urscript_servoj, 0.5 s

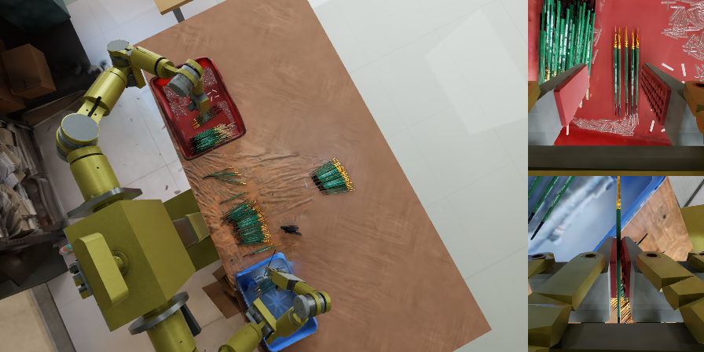R joints -63 81 -111 112 64 -137 15, 300 -313 104, -40 27 -88, -62 63 47, 4. L joints -135 -44 144 -115 -74 108 115, 350 434 124, -20 -2 -98, -11 99 0, 48. Camera 426 -26 1287, 4 7 -100, 89 -46 0
servoj([-1.1024, 1.4081, -1.9452, 1.9465, 1.1110, -2.3834, 0.2559]) # right
rq_move(244) # right
servoj([-2.3521, -0.7764, 2.5077, -2.0017, -1.2839, 1.8779, 1.9987]) # left
rq_move(107) # left

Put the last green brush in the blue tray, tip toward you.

servoj([-1.1114, 1.3314, -1.9983, 1.9593, 1.1632, -2.3623, 0.5484]) # right
rq_move(255) # right
rq_move(98) # left
